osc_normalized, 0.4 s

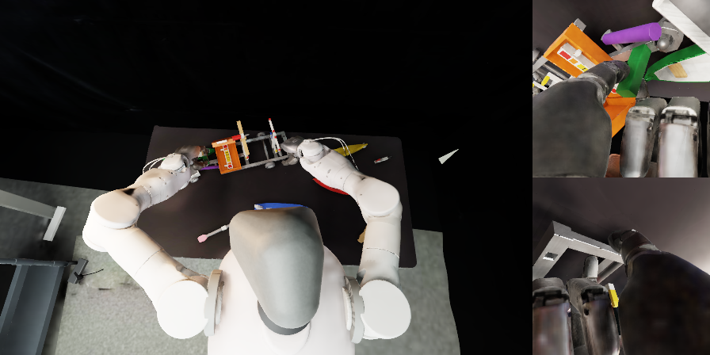R 559 -11 41, -9 22 -97, -96 -29 2, 26, tips -43 -80 193, -39 -114 196, -20 -80 98, 0 -81 92, 18 -88 81. L 524 318 76, 10 -32 -94, 94 33 -1, 12, tips -38 85 188, -37 111 193, -16 79 100, 3 80 94, 21 85 83. Camera 67 45 1156, 34 1 -94, 4 -100 0

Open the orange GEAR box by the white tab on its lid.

[0.031, -0.043, -0.029, -0.011, 0.009, 0.019, 1.00, 0.038, -0.079, -0.043, 0.029, 0.090, -0.042, 0.000, 0.000, 0.000, 0.000, 0.000, 0.000, 0.000, 0.000, 0.000, -0.003, -0.012, 0.000, -0.006, 0.001, -0.011, 1.00, 0.000, 0.000, 0.000, 0.000, 0.000, 0.000, 0.000, 0.000, 0.000, 0.000, 0.000, 0.000, 0.000, 0.000, 0.000]
